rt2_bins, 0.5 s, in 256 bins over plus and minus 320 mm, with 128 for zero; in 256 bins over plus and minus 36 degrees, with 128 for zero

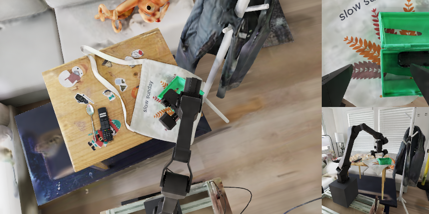R 394 -154 87, 31 14 -94, 53 -85 5, 79. Camera 113 -19 1105, 29 -7 -96, -26 -96 0

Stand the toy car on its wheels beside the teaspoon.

0 131 120 131 130 129 129 19
